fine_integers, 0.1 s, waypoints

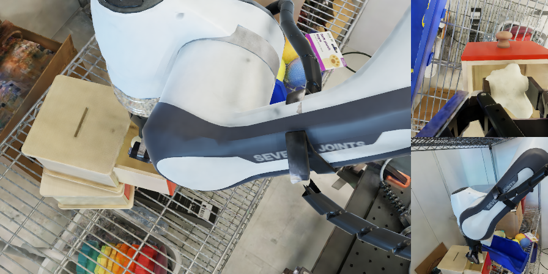R 659 128 225, 4 2 -100, -35 94 0, 46. Camera 453 290 823, 23 -32 -92, -81 -58 0
65883,12843,22523,-5554,30480,129,4631

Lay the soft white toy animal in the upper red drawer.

66731,13394,18334,-5571,30256,225,634
